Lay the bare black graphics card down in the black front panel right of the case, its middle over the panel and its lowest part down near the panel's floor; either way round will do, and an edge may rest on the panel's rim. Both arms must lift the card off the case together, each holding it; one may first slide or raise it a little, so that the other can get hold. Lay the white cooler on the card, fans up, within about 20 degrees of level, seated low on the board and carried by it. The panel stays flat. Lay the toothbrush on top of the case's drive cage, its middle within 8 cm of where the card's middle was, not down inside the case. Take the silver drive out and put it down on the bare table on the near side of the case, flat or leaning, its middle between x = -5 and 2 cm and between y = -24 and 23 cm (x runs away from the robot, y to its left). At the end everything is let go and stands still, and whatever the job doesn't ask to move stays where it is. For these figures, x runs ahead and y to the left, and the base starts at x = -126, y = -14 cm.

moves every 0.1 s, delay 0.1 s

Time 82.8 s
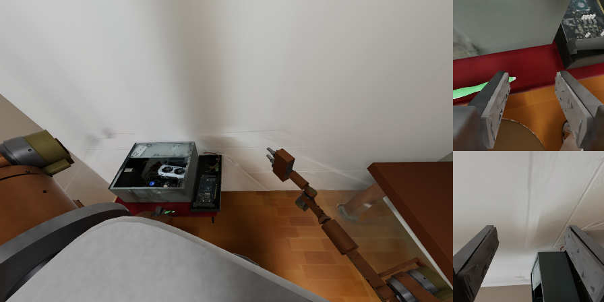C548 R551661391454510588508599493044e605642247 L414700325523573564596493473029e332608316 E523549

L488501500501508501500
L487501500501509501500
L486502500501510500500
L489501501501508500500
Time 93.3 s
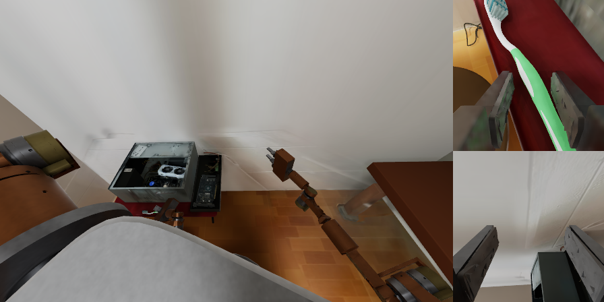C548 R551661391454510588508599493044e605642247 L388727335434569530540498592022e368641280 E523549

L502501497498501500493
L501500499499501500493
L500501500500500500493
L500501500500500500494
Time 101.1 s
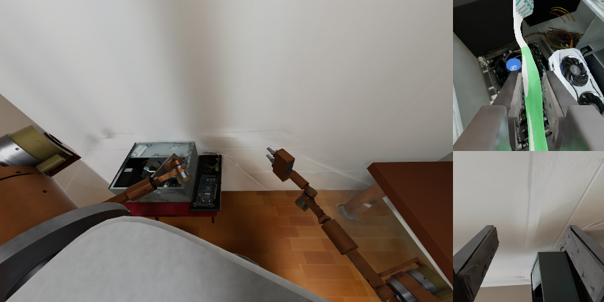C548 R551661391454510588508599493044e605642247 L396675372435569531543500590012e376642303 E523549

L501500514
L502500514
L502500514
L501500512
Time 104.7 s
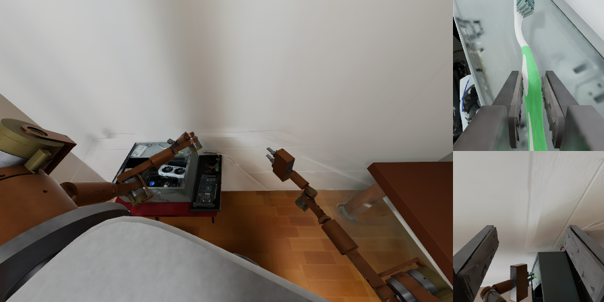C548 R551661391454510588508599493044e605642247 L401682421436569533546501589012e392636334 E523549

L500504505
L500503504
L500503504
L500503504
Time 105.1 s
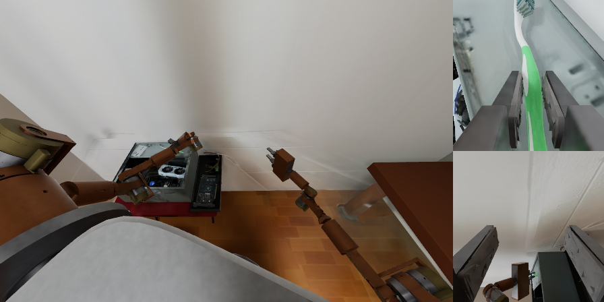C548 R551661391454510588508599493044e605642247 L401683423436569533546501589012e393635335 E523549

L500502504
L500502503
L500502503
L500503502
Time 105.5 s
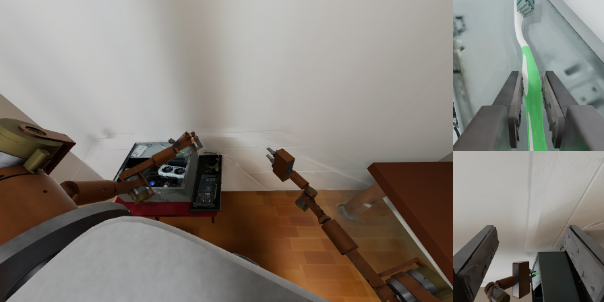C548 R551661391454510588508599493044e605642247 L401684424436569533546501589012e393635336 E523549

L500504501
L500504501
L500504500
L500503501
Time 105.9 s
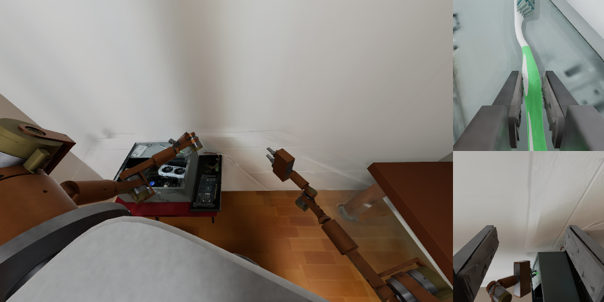C548 R551661391454510588508599493044e605642247 L400686425436569533546500589012e393635336 E523549

L500502501
L500502500
L500503500
L500502500500500500517
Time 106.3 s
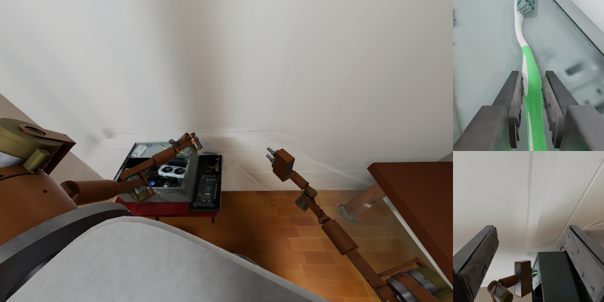C548 R551661391454510588508599493044e605642247 L400686425436569533546500589012e394635336 E523549

L500501500500500500517
hold
hold
hold
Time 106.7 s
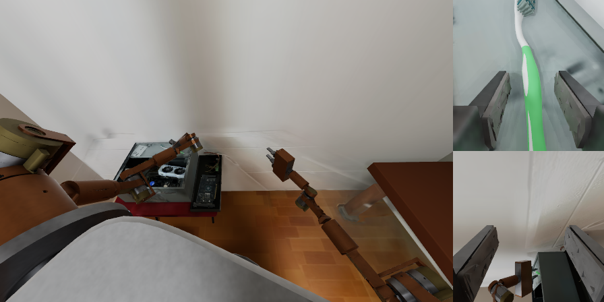C548 R551661391454510588508599493044e605642247 L400687425436569533546500589028e394635336 E523549

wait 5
L501496499
L502492499
L502490498
L503488497
L503487497
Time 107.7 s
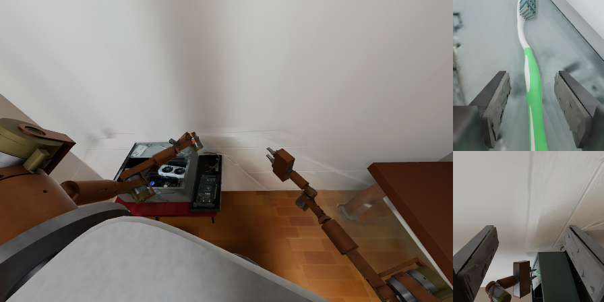C548 R551661391454510588508599493044e605642247 L401683424436569532545500589028e394635336 E523549

L502490497
L498491496500501500509
L494490494500501500509
L493490493
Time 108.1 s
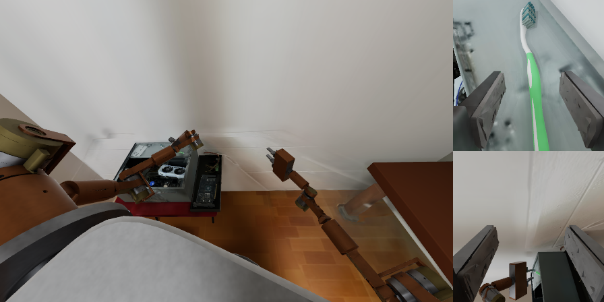C548 R551661391454510588508599493044e605642247 L402679422436570533546500589037e392635336 E523549

L493490493
L493490493
L490493494499503500500
L488495495498505499500
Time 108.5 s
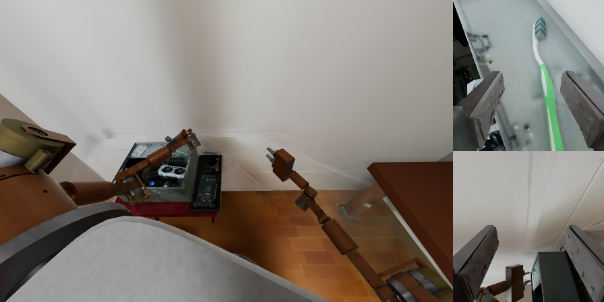C548 R551661391455510588508599493044e605642247 L398675420437570534548501588037e388635334 E523549

L487495495497505499500
L488495495497505500500
L492497497
L490499499498505499500
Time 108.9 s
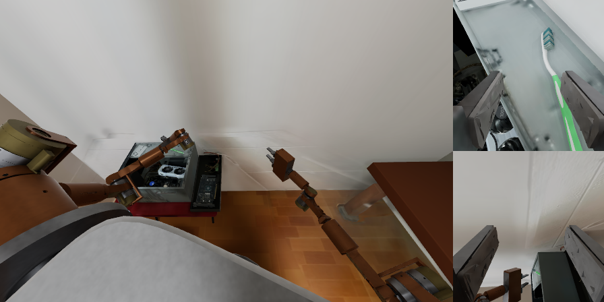C548 R551661391454510588508599493044e605642247 L394673418439571535553503585037e380634331 E523549

L487499500496510498500
L485500499495510498500
L486500500495510498500
L486499500496510499500
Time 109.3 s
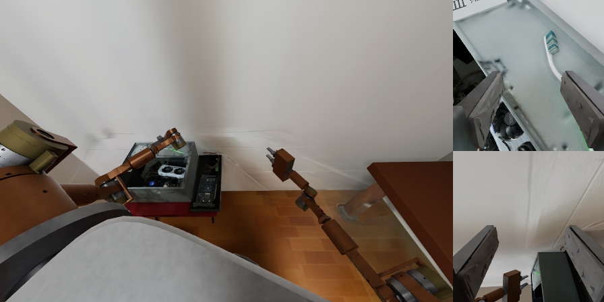C548 R551661391454510588508599493044e605642247 L389673418447575539564506576037e372633329 E523549

L486500500496510499500
L485500500495510498500
L485499500495510498500
L486500500496510498500e481494491
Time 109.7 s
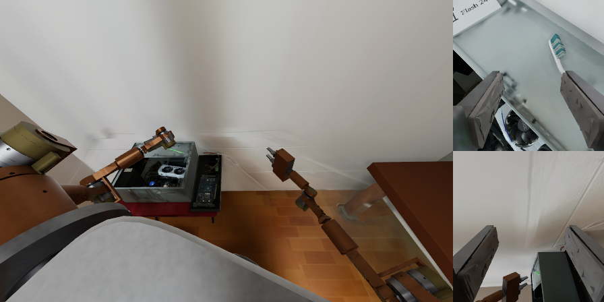C548 R551661391454510588508599493044e605642247 L383673418457580541577509563037e361629325 E523549

L486500500495510498500e481493490
L486500499495511499500
L486499500496510499500
L485500500495510498500
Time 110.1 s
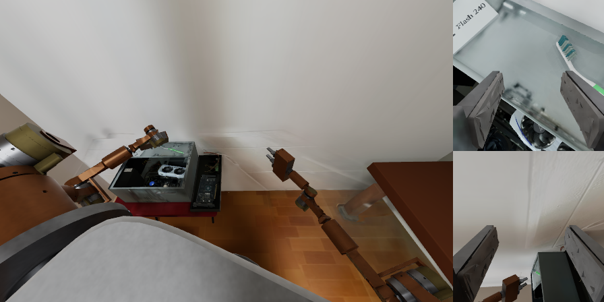C548 R551661391454510588508599493044e605642247 L377673418466584542586511549037e352625322 E523549

L485500500495511498500
L486499499496510498500
L486499500496510498500
L485500500495510499500
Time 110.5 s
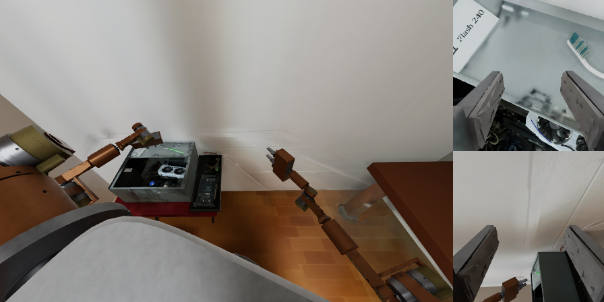C548 R551661391454510588508599493044e605642247 L372672419476588541594510533037e343619320 E523549

L486500500495510499500
L486499500496510498500
L485499500495510498500
L486500499495510498500
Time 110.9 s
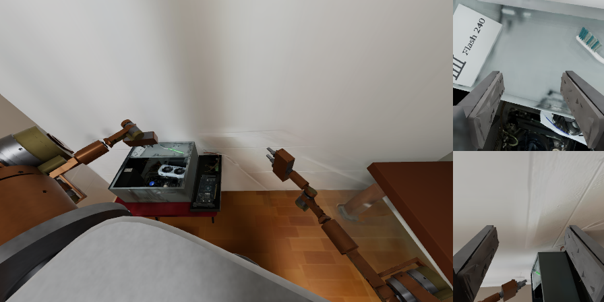C548 R551661391454510588508599493044e605642247 L367672419484591538598510519037e336613319 E523549

L486499500496510498500
L486499500496510499500
L486499500495510499500
L486500500495510498500
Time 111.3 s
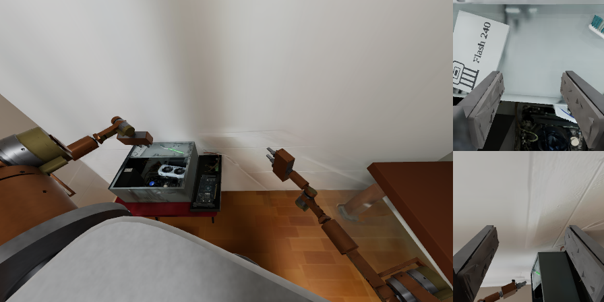C548 R551661391454510588508599493044e605642247 L361672418493594532600507500037e330606319 E523549

L487499500496510498500
L488499500496509498500
L491500500497506499500
L492500500498505499500
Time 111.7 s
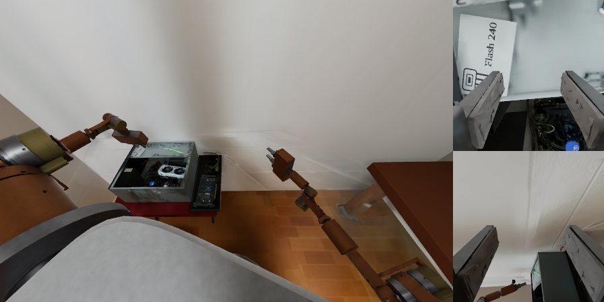C548 R551661391454510588508599493044e605642247 L356672419499596527599504487037e327601320 E523549

L492500500497506499500
L491500500497506499500
L492500500498506499500
L493500500498505499500
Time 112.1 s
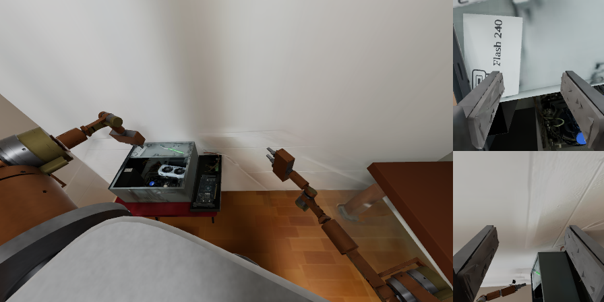C548 R551661391454510588508599493044e605642247 L353672418503597523597502478037e326599321 E523549

L495502500499503500500
L496503500
L496504500499501500500
L497504500499502499500
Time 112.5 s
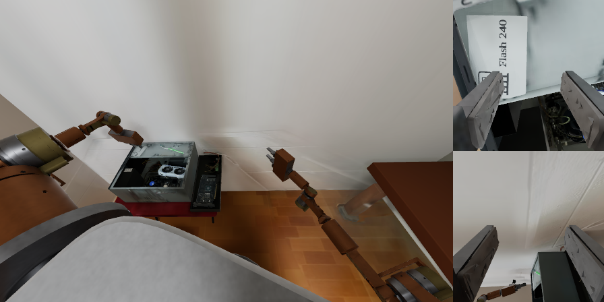C548 R551661391454510588508599493044e605642247 L351673419504597522597501475037e325598322 E523549

L497503500
L497503500499501500500
L497502500
L497502500500502500500
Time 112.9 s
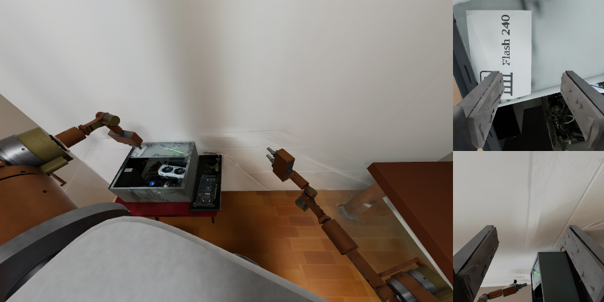C548 R551661391454510588508599493044e605642247 L350675419505598521596500473037e325598322 E523549

L498503500
L498503500
L498503500
L498504500
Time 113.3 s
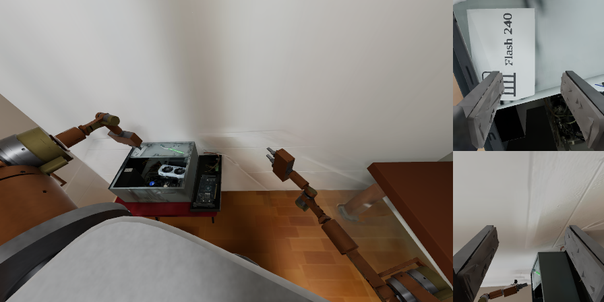C548 R551661391454510588508599493044e605642247 L349675419506598521596501472037e326598322 E523549

L498504500
L498503499
hold
hold
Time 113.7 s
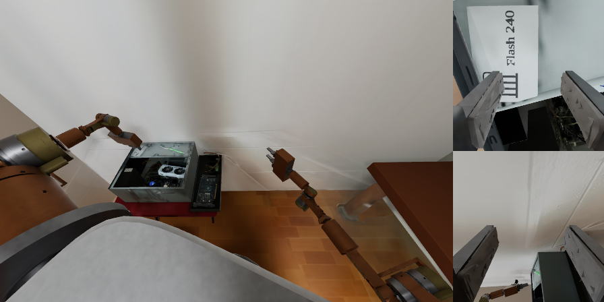C548 R551661391454510588508599493044e605642247 L348677419506598521596500472037e326599322 E523549

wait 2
L498505504
L496509508
L498505505
L497505505
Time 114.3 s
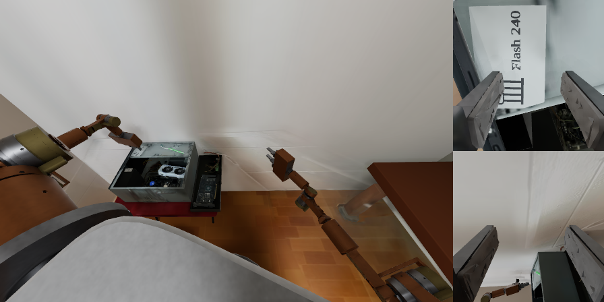C548 R551661391454510588508599493044e605642247 L347679420506598521596500472037e327600323 E523549

L495509507
L495510508
L496509508
L497510507
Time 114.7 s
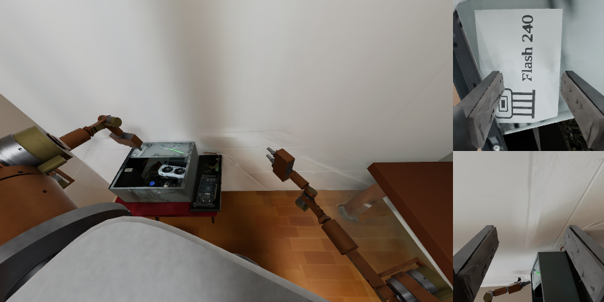C548 R551661391454510588508599493044e605642247 L344683424506598521596501472037e329601325 E523549

L498511505
L500509502
L501508500
L500506501499499500500
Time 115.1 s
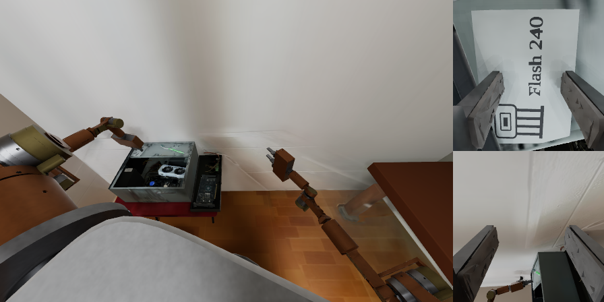C548 R551661391454510588508599493044e605642247 L344687425506598521596500472037e331603327 E523549

L500503502499497500500
L501501503500494500500
L500501503500492500500
L500502503500492500500
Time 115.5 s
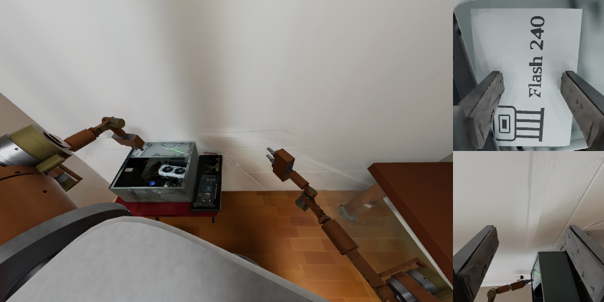C548 R551660391454510588508599493044e605642247 L344687427504598521598500478037e333604328 E523549

L500501504500491500500
L500501504500491500500
L501501504500491500500
L503501503500493500500
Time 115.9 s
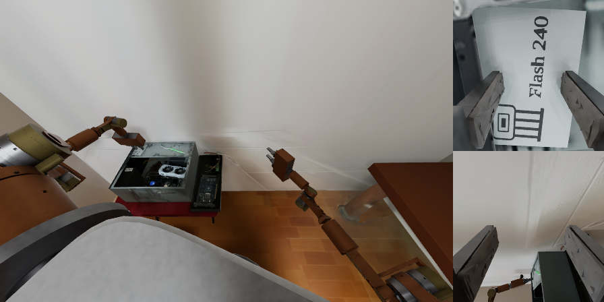C548 R551660391454510588508599493044e605642247 L343687428501598522600501491037e334605329 E523549

L505501502500494500500
L508501500500495500500
L511502499500497499500
L512502499499497499500
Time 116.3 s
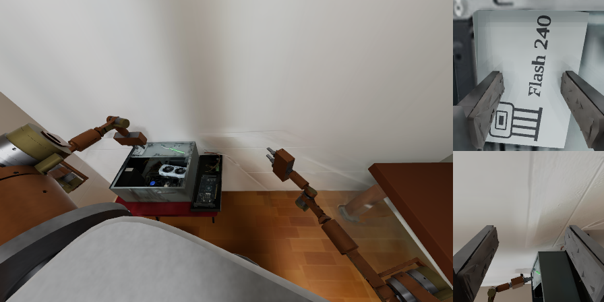C548 R551660391454510588508599493044e605642247 L345687429499597523600501500037e335606330 E523549

L512501499499497500500
L512501500500497500500
L511501499500497500500
L507501499
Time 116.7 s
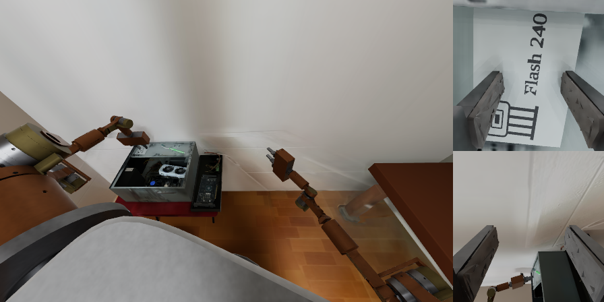C548 R551660391454510588508599493044e605642247 L350687429498597523600501505037e337608330 E523549

L507502499500499500500
L508502499500498500500
L506501499
L503498500
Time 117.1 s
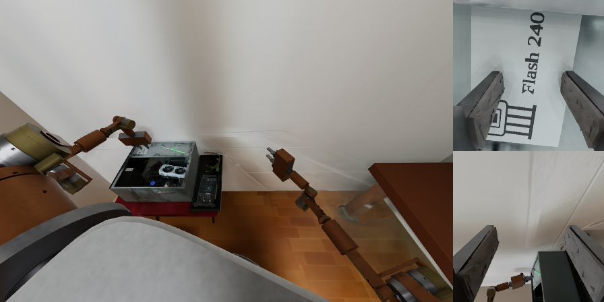C548 R551660391454510588508599493044e605642247 L352687429497597523600501507037e338608330 E523549

L503496499
L501495497499502499523
L498494496499503500523
L497496496500503500527
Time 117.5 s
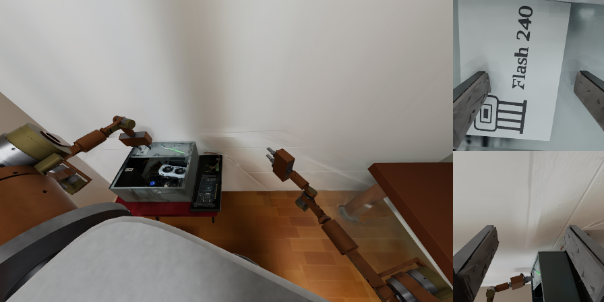C548 R551660391455510588508599493044e605642247 L354686427499598521600500506058e337608330 E523549

L497499496500503500523
L497500496500503500500
L498500496500503500500
L498500496500503500500
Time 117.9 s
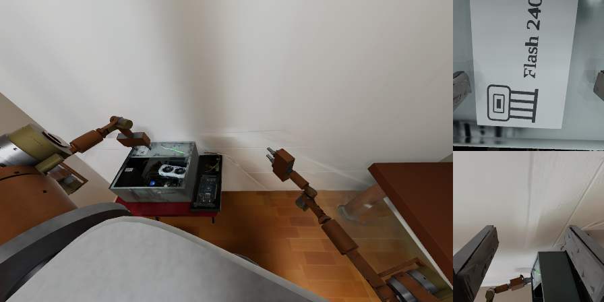C548 R551660391454510588508599493044e605642247 L352686425500598521600500501083e335607328 E523549

L499500498
L498500498500502500500
L498500497
L498501497500502500500
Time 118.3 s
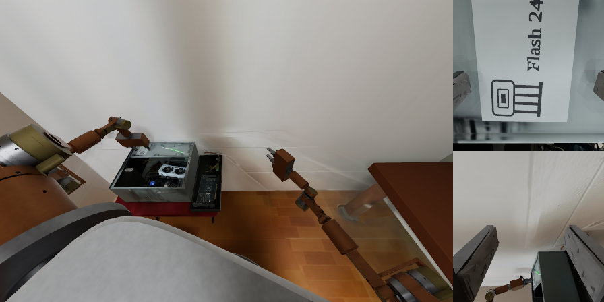C548 R551660391454510588508599493044e605642247 L351686424500598521600500498083e334606327 E523549

hold
hold
hold
hold
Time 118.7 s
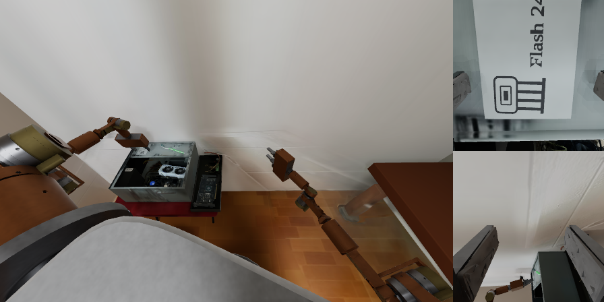C548 R551660391454510588508599493044e605642247 L351686424501598521600500496083e334606327 E523549

L500500502
L499500503
L499501503
L499502502
L500503502
L500504501
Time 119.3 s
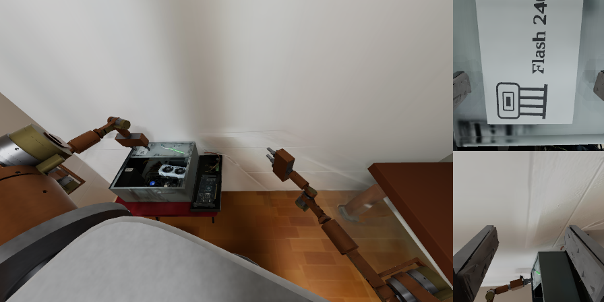C548 R551660391454510588508599493044e605642247 L350686425501598521600500496083e334606327 E523549

L500505500
L500503500
L500502500
L500503501
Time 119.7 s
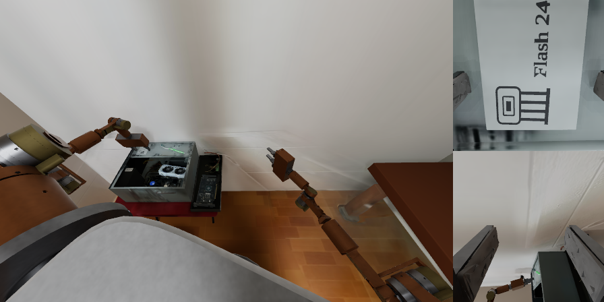C548 R551660391454510588508599493044e605642247 L350687425501598522600500496083e334607327 E523549

L500503500
hold
hold
L501500500500500500495
L501500500500500500495
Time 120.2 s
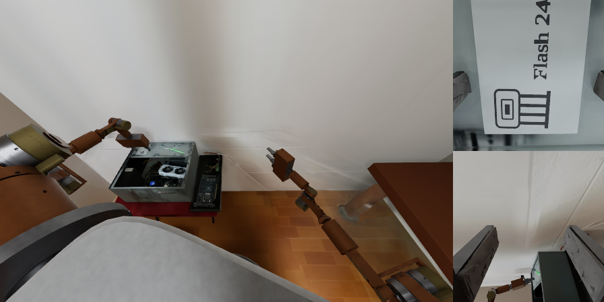C548 R551660391455510588508599493044e605642247 L350688426501598522600500496082e335607327 E523549

L500501500500500500490
L500500500500500500490
L500500500500500500490
L500501500500500500490
